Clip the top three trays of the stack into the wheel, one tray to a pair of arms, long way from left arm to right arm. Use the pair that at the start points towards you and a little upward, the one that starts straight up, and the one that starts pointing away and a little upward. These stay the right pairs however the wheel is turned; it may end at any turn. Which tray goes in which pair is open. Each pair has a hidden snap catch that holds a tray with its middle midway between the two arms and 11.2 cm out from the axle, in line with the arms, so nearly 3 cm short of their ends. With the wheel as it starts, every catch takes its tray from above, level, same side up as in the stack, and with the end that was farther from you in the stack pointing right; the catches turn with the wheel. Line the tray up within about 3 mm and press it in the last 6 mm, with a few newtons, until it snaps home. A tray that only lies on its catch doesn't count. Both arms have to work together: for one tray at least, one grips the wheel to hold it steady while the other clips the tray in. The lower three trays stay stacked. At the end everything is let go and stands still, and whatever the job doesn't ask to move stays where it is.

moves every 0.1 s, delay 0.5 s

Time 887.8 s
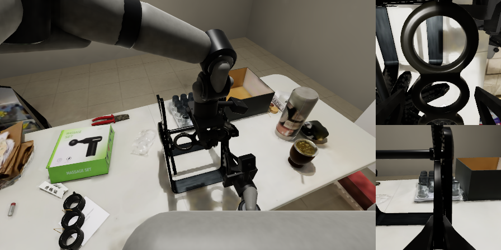C546 R531630342472500596596500528009e572606219 L509602335500600498528498404077e456505295

L481443497501499500500
L461458492502493501500
L445479489502488501500
L435497482500486501500
L435501483500487500500
L440501484502488500500
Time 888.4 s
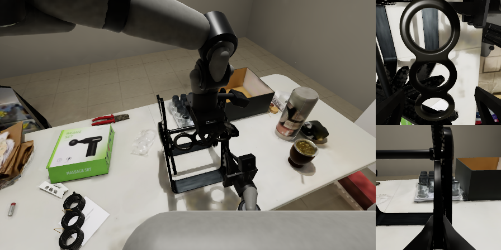C546 R531630342472500596596500528009e572606219 L504587332501600498528497404077e451499288

L441504484502488500500
L443510483501487500500
L445513485501486500500
L453516486501482500500
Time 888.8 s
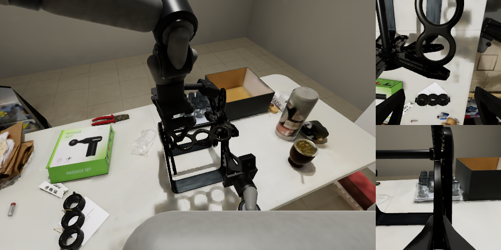C546 R531630342472500596596500528009e572606219 L483586326500600497542497410077e440494275

L458518487501478500500
L463523486500476499500
L461527486500476500500
L463529486500476500500
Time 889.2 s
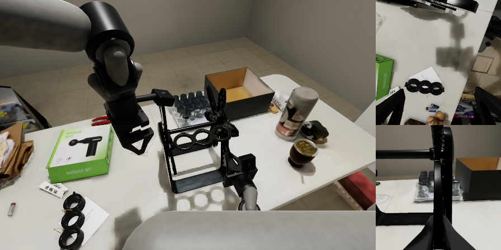C546 R531630342472500596596500528009e572606219 L458592318500600498560499420077e429496261

L464531487499476500500
L464532486499476500500
L464533486500477500500
L464533484500476500500
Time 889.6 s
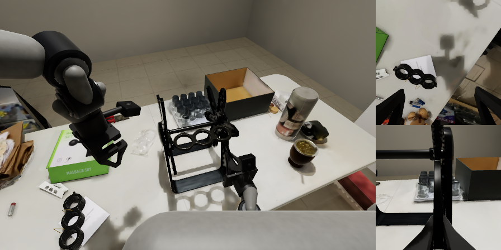C546 R531630342472500596596500528009e572606219 L445599314500600499579500439077e424499256

L464533484499476500500
L464533484499476500500
L464533484499476500500
L464533484499477500500
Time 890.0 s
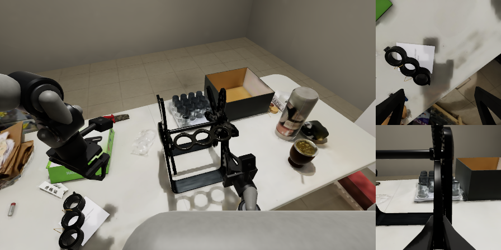C546 R531630342472500596596500528009e572606219 L431612309500600500595499467077e420504255

L464533484499477500500
L469536486499478500500
L473539488499480500500
L485542492499489500500
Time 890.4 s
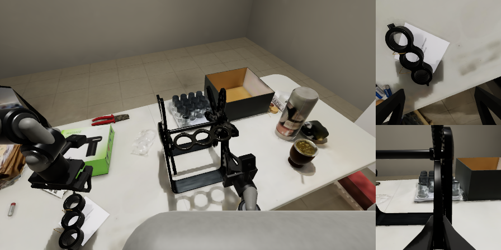C546 R531630342472500596596500528009e572606219 L418625304501600500600499500077e418510256

L497542496
L505533500
L505524501
L502511503
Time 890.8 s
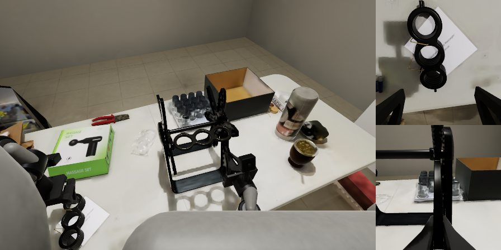C546 R531630342472500596596500528009e572606219 L404639299500600500595500531077e416518260

L500503502
L502500503
L501499503
L501499503
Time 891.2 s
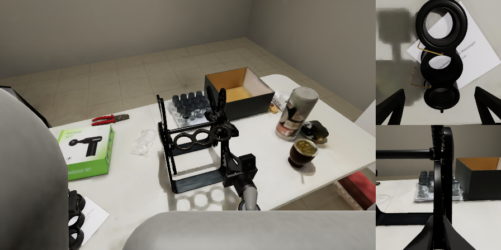C546 R531630342472500596596500528009e572606219 L403653297500600499595500533077e415526266

L501499503
L501500502
hold
hold
hold
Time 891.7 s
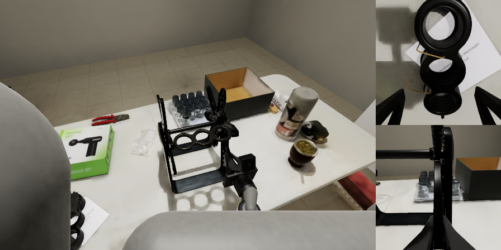C546 R531630342472500596596500528009e572606219 L403653297500600499595500533077e416528267

L501507503
L502515505
L503518503
L504516499
L501511498
L500507499
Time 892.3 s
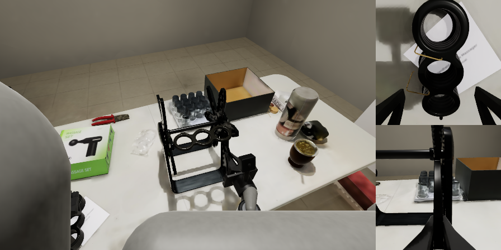C546 R531630342472500596596500528009e572606219 L403655299500600500594500533077e416530269

L500503500
hold
hold
hold
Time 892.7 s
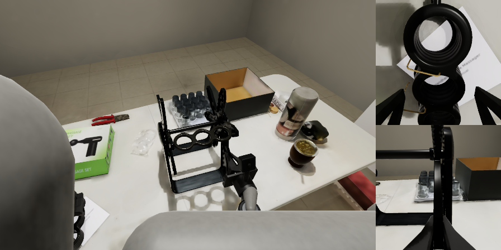C546 R531630342472500596596500528009e572606219 L403660299501600499594500533077e416533271

L500500500500501500460
L500499500500501500460
L500499500500501501460
L500499500500500501460
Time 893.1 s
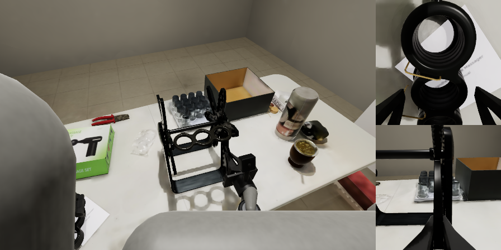C546 R531630342472500596596500528009e572606219 L404661299501600499594499533077e417534271

L500499500500500500460
L500499500500500500460
hold
hold
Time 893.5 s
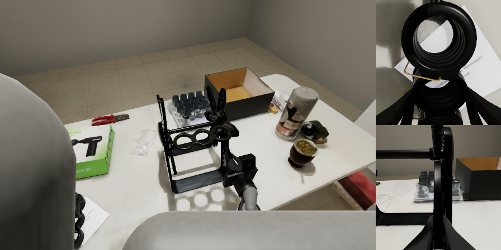C546 R531630342472500596596500528009e572606219 L404661299501600500594499533055e417534271

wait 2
L500486500
L500472499
L500450504
L497436508
L505438520501508501490
L513447529501517501490
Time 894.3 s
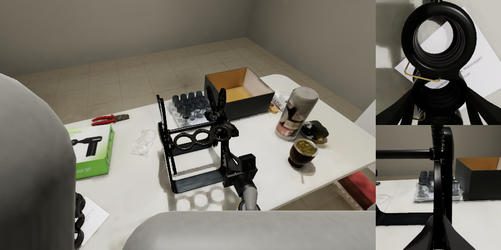C546 R531630342472500596596500528009e572606219 L404661299501600500594499533055e416531270

L522456538500523501490
L528460545501525500490
L531462549501526499490
L531462548501525499490
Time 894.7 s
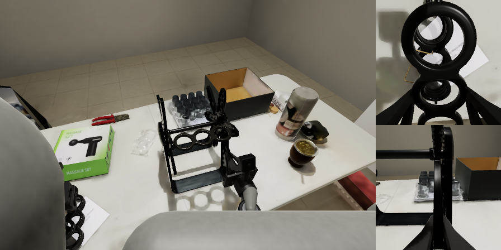C546 R531630342472500596596500528009e572606219 L406640302501600499595499530055e416521265

L529462547500525500490
L527462547501525501490e522483522
L527462546501524501490e524483521
L529461546500525500490
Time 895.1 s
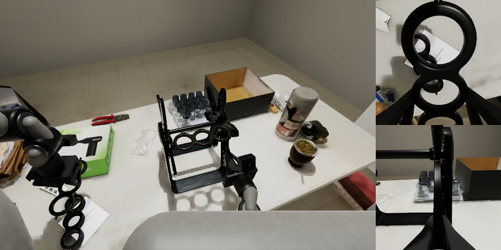C546 R531630342472500596596500528009e572606219 L416623319500600499600500492055e421512267

L528462545500525500490
L528461545500524501490
L532464543501524501490
L536466542501525500490
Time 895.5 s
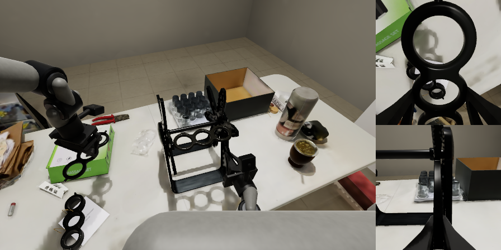C546 R531630342472500596596500528009e572606219 L425611334500600499593500463055e427508274

L542471538500523500490
L544473537500521500490
L554478534500517499490
L559481531500514499490
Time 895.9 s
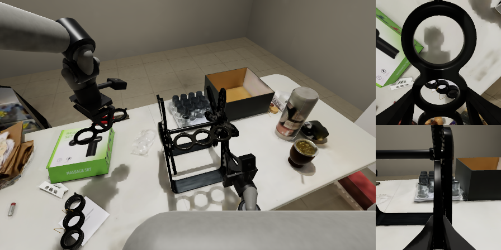C546 R531630342472500596596500528009e572606219 L436598352499600498575500434055e437503281

L564487525499513500490
L566491522499513500490
L567494520499512499490
L567496519499512499490
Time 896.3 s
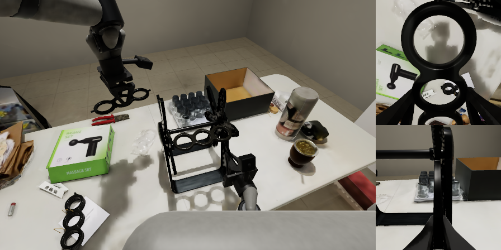C546 R531630342472500596596500528009e572606219 L455587368500600499552499415055e450502289

L555506515498510499490
L546515511499508499490
L524524504499504500490
L508528500
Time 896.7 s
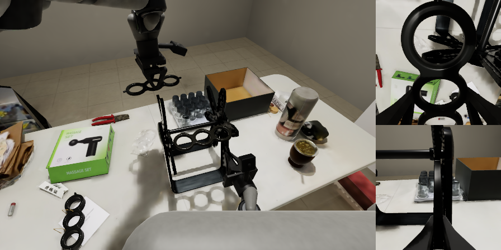C546 R531630342472500596596500528009e572606219 L477582377500600499539499408055e462504296

L498521501
L497514501
L498505502
L499501502
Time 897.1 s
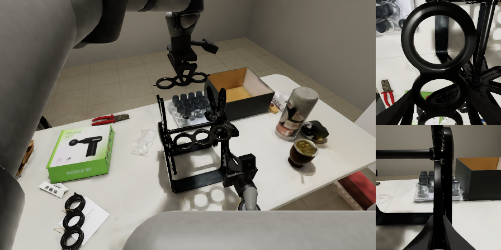C546 R531630342472500596596500528009e572606219 L496587381501600498528498404055e474509301

hold
hold
hold
L500502500500501500490
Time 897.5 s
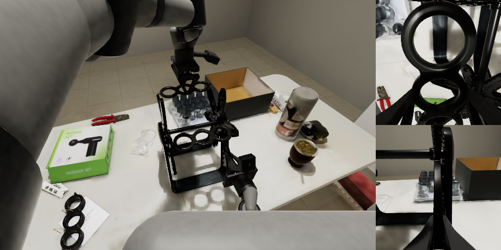C546 R531630342472500596596500528009e572606219 L495593381501600497529497404055e474512302

L501505499
L500512498
L499516498499501500490
L499516497
L499513498
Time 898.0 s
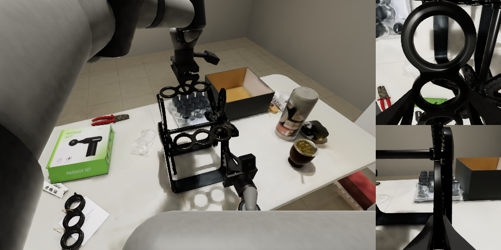C546 R531630342472500596596500528009e572606219 L495593381501600498528498404055e474513303

L499505500
hold
hold
hold
